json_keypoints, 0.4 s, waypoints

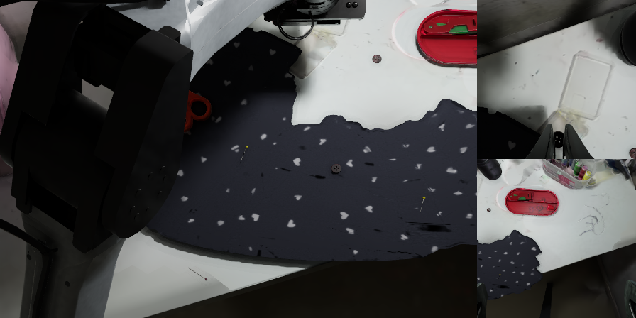R 279 -271 312, 47 1 -88, 3 -100 0, 98. L 451 -6 60, 39 1 -92, 0 -100 -1, 9. Camera -1 3 708, 38 10 -92, 3 -100 -9
{"right": {"points": [222.3, -272.2, 417.2, 277.4, -211.6, 311.5, 280.9, -329.6, 311.6]}, "left": {"points": [404.0, -7.4, 170.6, 450.5, -20.6, 59.8, 450.6, 8.7, 60.2]}}

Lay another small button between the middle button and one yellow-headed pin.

{"right": {"points": [222.2, -272.2, 417.2, 277.2, -211.4, 311.5, 280.8, -329.6, 311.6]}, "left": {"points": [402.7, -7.7, 171.6, 449.3, -18.9, 60.9, 449.4, 6.3, 61.2]}}
